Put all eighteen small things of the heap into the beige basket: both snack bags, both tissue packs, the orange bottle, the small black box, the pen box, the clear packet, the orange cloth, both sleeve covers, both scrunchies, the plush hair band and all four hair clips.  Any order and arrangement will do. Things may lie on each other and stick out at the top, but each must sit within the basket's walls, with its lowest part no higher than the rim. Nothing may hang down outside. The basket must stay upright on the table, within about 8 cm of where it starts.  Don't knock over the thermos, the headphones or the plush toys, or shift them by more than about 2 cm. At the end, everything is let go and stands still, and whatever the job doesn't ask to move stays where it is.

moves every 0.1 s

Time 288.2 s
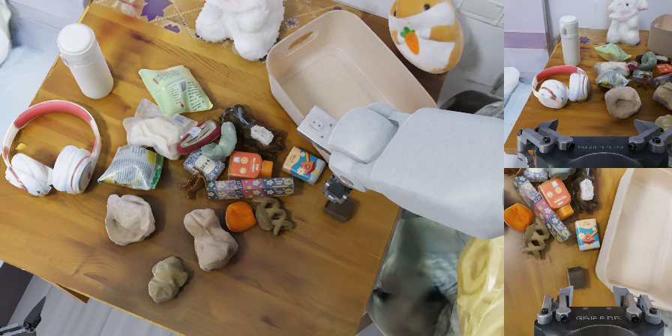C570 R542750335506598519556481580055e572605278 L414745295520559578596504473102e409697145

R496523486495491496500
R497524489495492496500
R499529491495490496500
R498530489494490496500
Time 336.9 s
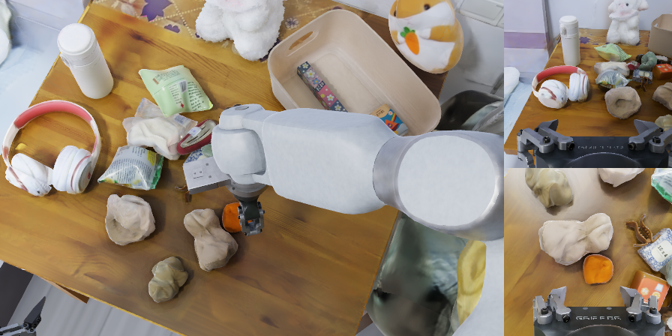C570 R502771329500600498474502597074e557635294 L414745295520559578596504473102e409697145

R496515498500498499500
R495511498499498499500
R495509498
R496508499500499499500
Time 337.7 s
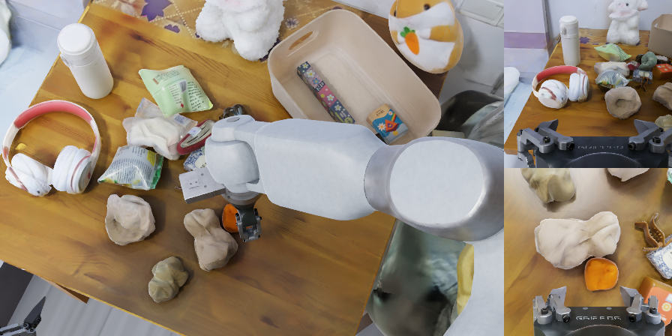C570 R501778328503600498472503596074e557643295 L414745295520559578596504473102e409697145

R497502499
R497500500
R497500499
R497500499
R497500499
R498500499
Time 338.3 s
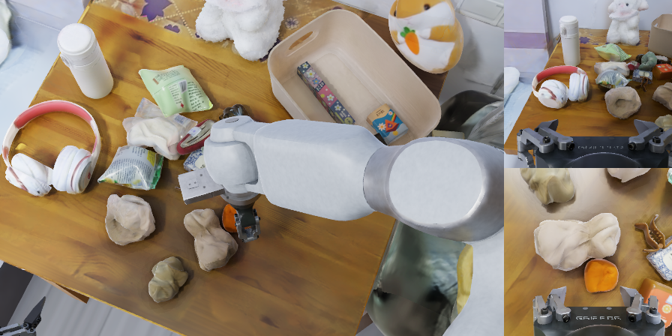C570 R501779328503600498472503596074e557644296 L414745295520559578596504473102e409697145

hold
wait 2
R496503504499500499500
R493507507
R493511506
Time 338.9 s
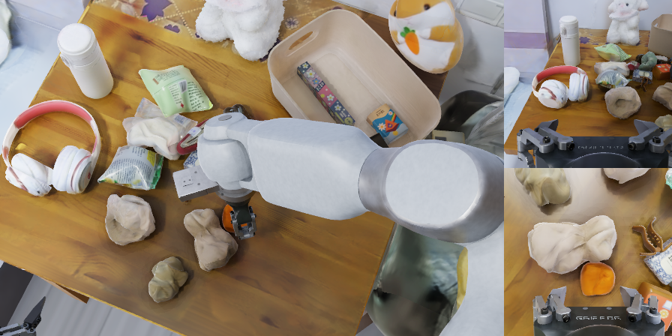C570 R499780330504600497471504596074e556648296 L414745295520559578596504473102e409697145

R498511502
R500510500
R500508501
R500507501
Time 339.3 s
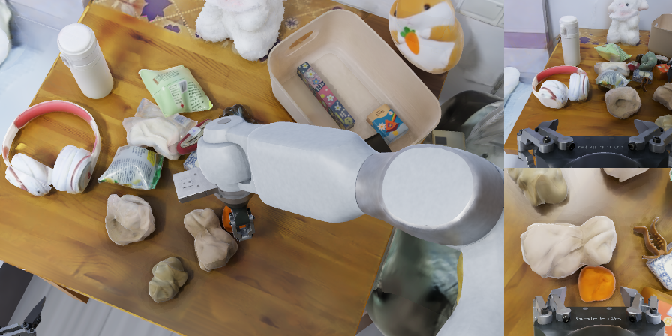C570 R499784330504600497471504596074e556652296 L414745295520559578596504473102e409697145

R500507501
R500508501
R500505500
R500502500500500500460
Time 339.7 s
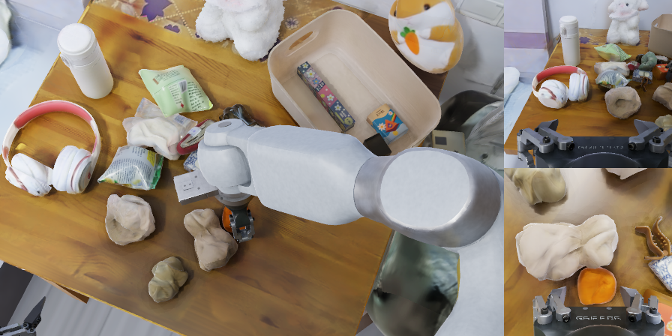C570 R499787330504600497471504596069e556655296 L414745295520559578596504473102e409697145

R500500501500500500460
R500500501500500500460
R501500500500500500460
R501500500500500500460
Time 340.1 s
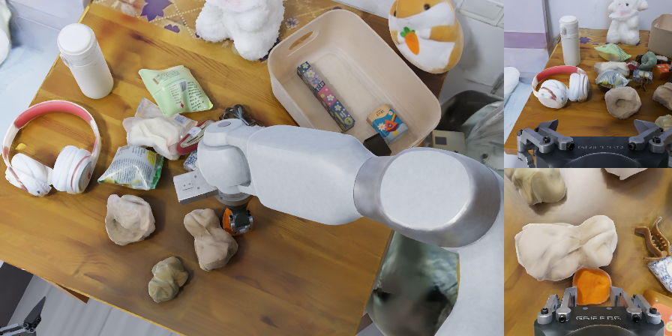C570 R499787330503600497471504596042e556655296 L414745295520559578596504473102e409697145

R501500500500500500460
R501500501500500500460
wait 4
R500485500500500501490
R500471500501500502490
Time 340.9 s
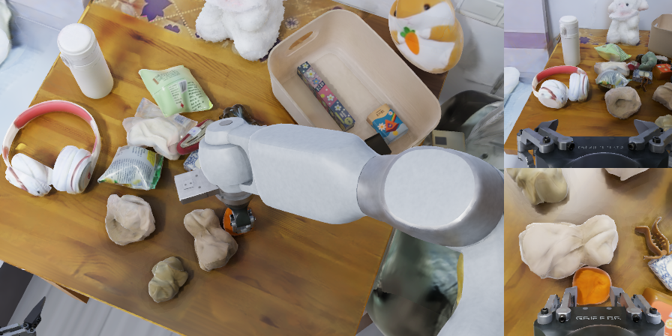C570 R499783330503600497471503596042e558653296 L414745295520559578596504473102e409697145

R503455504502499503490
R507448505502498504490
R517449512502497502490
R526454517501497500490
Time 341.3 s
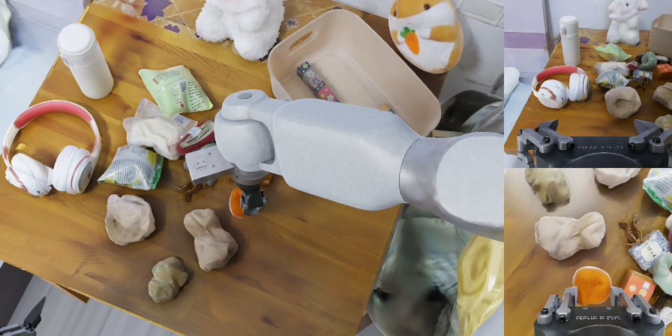C570 R502767333499600499469500595042e566640294 L414745295520559578596504473102e409697145

R530468520501497499490
R531479521501498498490
R530485519500498498490
R518490513
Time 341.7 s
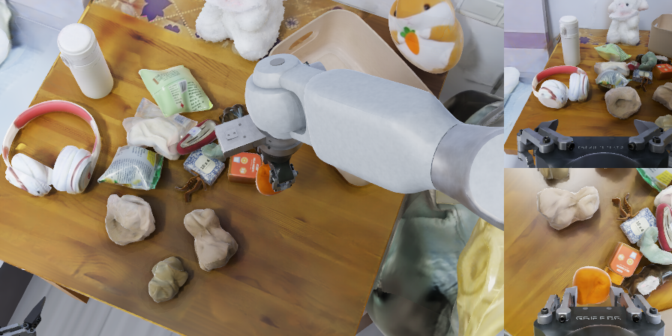C570 R515756341501600500465501594042e571632291 L414745295520559578596504473102e409697145

R520493515501499499490
R525495516500497498490
R533493523501498498490e514504498
R521495515e513507499
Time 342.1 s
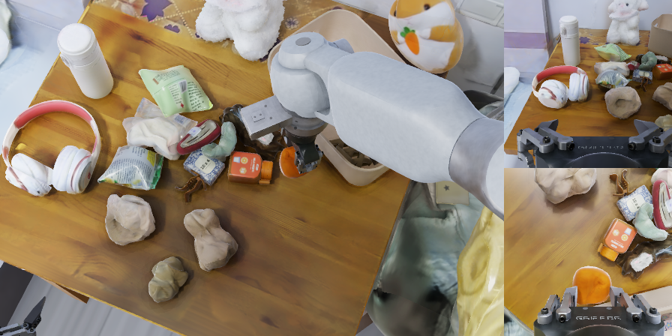C570 R525753347504600501461501592042e574632290 L414745295520559578596504473102e409697145

R518498513500500500490
R522499515499497500490
R532498522500498499490
R522500515
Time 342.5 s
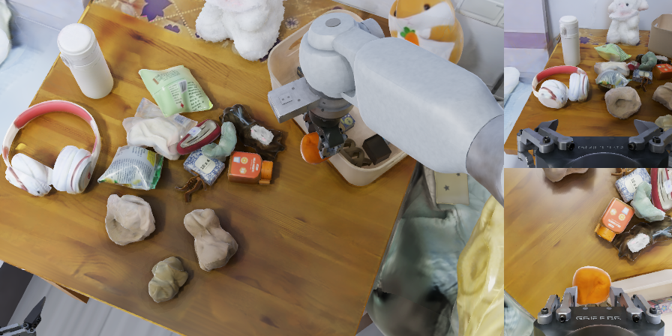C570 R534753353504600500459501591042e577634290 L414745295520559578596504473102e409697145

R520501514501499499490
R525502516500497500490e510511500
R534502521500498499490e512513499
R520502514
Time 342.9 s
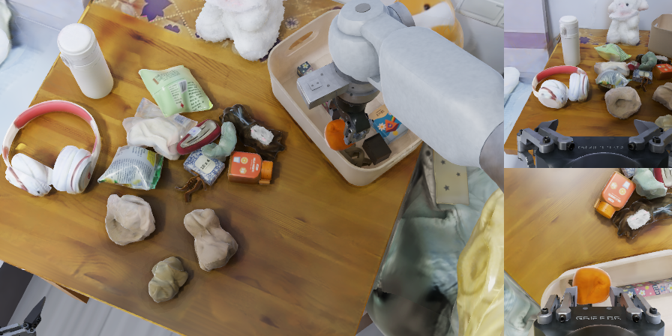C570 R543753359505600500456502590042e580637290 L414745295520559578596504473102e409697145

R517503513501499500490
R522505516501497500490
R532506521501498500490
R522504513
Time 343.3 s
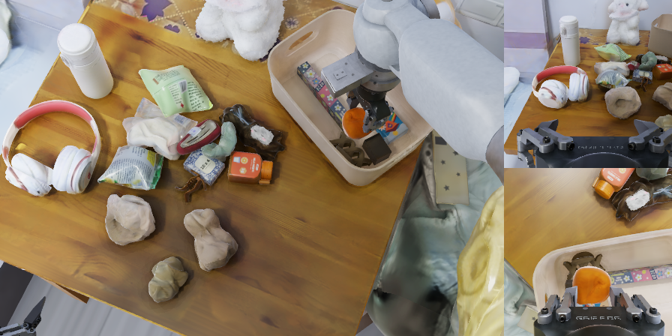C570 R552755366504600502453501588042e581641290 L414745295520559578596504473102e409697145

R521507513500500499490
R523511515500498499490
R530514520501498499490
R519508513
